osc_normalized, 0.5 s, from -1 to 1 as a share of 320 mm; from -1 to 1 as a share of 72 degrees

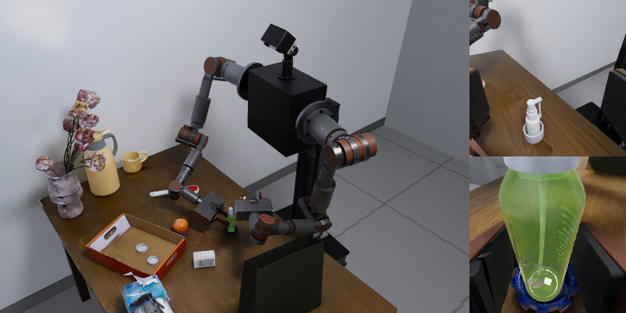R 387 62 61, -50 80 -34, 85 52 -1, 32. L 311 119 207, -48 -87 -14, -88 48 -2, 69. Base. Head 0 50. Camera 1063 1204 1307, -43 -70 -56, -85 53 0

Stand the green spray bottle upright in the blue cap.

[0.000, 0.000, 0.000, 0.000, 0.000, 0.000, -0.90, 0.000, 0.000, 0.000, 0.000, 0.000, 0.000, -0.89, 0.000, 0.000, 0.000, 0.000, 0.000]
